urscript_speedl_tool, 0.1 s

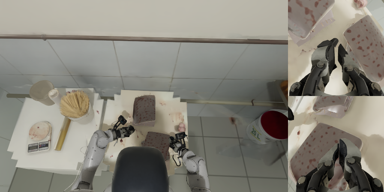R 164 1196 303, -53 44 73, 83 44 35, 0. L -91 1199 368, 82 45 36, 55 -44 -71, 0. Camera 1319, -1 88 48, 100 1 0

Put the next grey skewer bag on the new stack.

speedl(in_tool([-0.146, -0.030, -0.167, -0.13, 0.15, 0.09]), a=5) # right
rq_move(255) # right
speedl(in_tool([-0.132, 0.200, 0.061, -0.14, -0.09, 0.09]), a=5) # left
rq_move(255) # left
